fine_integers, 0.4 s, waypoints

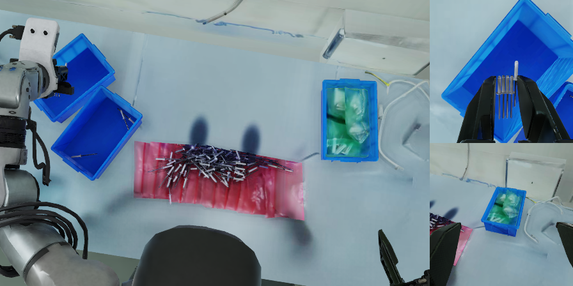R 173 -270 200, 86 41 -30, 42 -91 -4, 82. L 336 322 80, 40 0 -92, 3 -100 1, 18. Camera 110 4 969, 17 3 -98, 19 -98 0
17266,-27001,19959,-22791,-4624,-16512,8180,33602,32177,7987,30728,494,6374,1824

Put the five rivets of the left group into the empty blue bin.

17265,-26997,19963,-22788,-4624,-16511,8180,33490,32784,5677,30729,524,6551,1396
